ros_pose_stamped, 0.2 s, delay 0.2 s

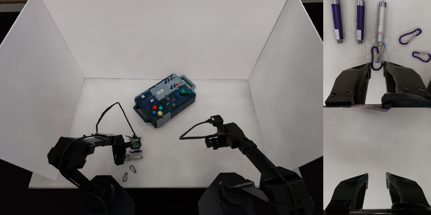R 196 -259 154, 0 -1 -100, -17 98 -1, 29. L 198 228 40, -7 -1 -100, -99 -13 7, 20. Camera -127 5 1078, 51 0 -86, -3 -100 -2
right_pose: {position: {x: 0.1964, y: -0.2592, z: 0.1542}, orientation: {x: 0.087, y: -0.996, z: 0.004, w: 0.001}}
right_gripper: {position: 0.0295}
left_pose: {position: {x: 0.1979, y: 0.2277, z: 0.0404}, orientation: {x: 0.752, y: -0.658, z: -0.024, w: 0.024}}
left_gripper: {position: 0.0205}

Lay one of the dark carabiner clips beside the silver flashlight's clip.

right_pose: {position: {x: 0.1961, y: -0.2593, z: 0.1541}, orientation: {x: 0.086, y: -0.996, z: 0.004, w: 0.001}}
right_gripper: {position: 0.0302}
left_pose: {position: {x: 0.2273, y: 0.2388, z: 0.0266}, orientation: {x: 0.732, y: -0.681, z: -0.017, w: 0.023}}
left_gripper: {position: 0.0155}
